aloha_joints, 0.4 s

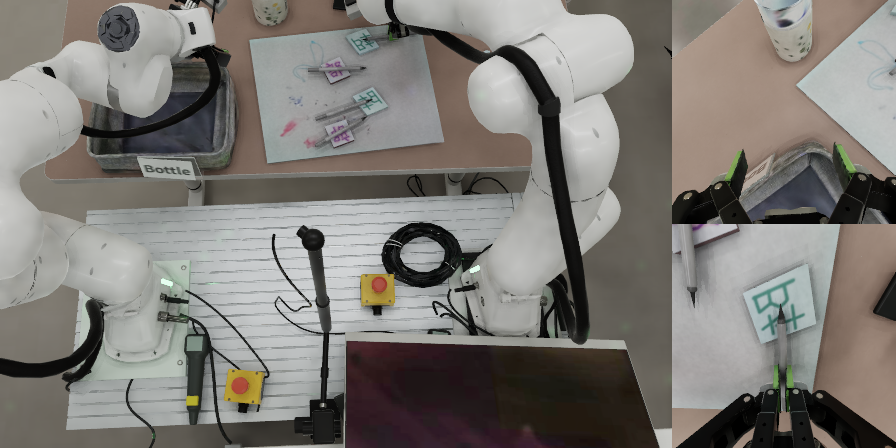R joints 36 17 -14 -115 5 131 -79, 557 -190 19, 0 -1 -100, 98 17 0, 8. L joints -21 -22 -1 -158 0 169 15, 469 220 129, 51 -19 -84, -54 -83 -13, 88. Camera -265 -25 1155, 30 -1 -95, -4 -100 0
[-0.374, -0.376, -0.024, -2.750, -0.006, 2.955, 0.267, 1.00, 0.625, 0.302, -0.247, -2.001, 0.087, 2.285, -1.376, 0.09]

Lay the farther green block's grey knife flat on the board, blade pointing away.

[-0.374, -0.376, -0.024, -2.750, -0.006, 2.955, 0.267, 1.00, 0.630, 0.278, -0.252, -1.990, 0.073, 2.245, -1.317, 0.00]
